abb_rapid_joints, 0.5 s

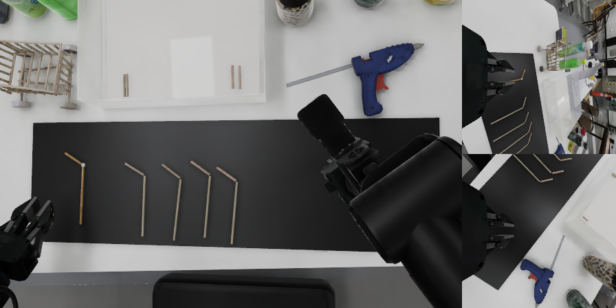R joints -52 -47 65 -87 -62 69 3, 469 -265 63, 17 14 -97, 59 -81 -1, 20. L joints -24 75 -67 -123 79 10 37, 396 247 111, 69 -16 -70, -23 -97 0, 21. Camera 444 -207 862, 5 16 -99, -1 -99 -16
T_ROB_R: MoveAbsJ [-51.5,-46.9,65.2,-86.6,-61.9,69.3,3.4], vmax, fine, tool0;
T_ROB_R: g_MoveTo 19.5;
T_ROB_L: MoveAbsJ [-23.7,75.3,-67.0,-123.2,78.7,10.1,36.6], vmax, fine, tool0;
T_ROB_L: g_MoveTo 20.5;

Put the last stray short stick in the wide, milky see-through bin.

T_ROB_R: MoveAbsJ [-58.1,-52.1,83.5,-85.7,-42.3,58.8,26.1], vmax, fine, tool0;
T_ROB_R: g_MoveTo 20.9;
T_ROB_L: MoveAbsJ [-17.7,81.4,-70.2,-124.2,71.2,-0.1,31.4], vmax, fine, tool0;
T_ROB_L: g_MoveTo 20.8;
